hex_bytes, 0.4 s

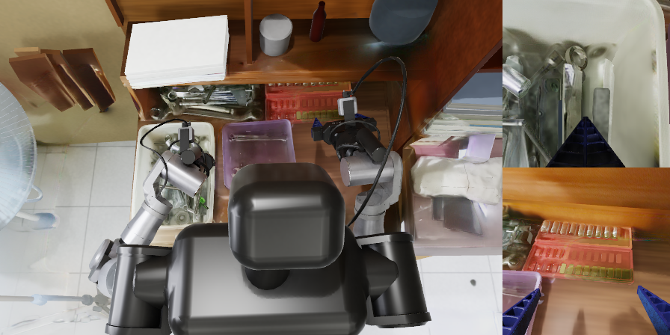R 220 1016 487, -14 60 79, 99 0 17, 103. L -183 1179 418, 3 88 48, 99 -7 8, 0. Camera 1210, -1 95 32, 100 1 0

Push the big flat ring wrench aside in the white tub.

80080080080080080000080976E7FB83B7FD7D8FFF
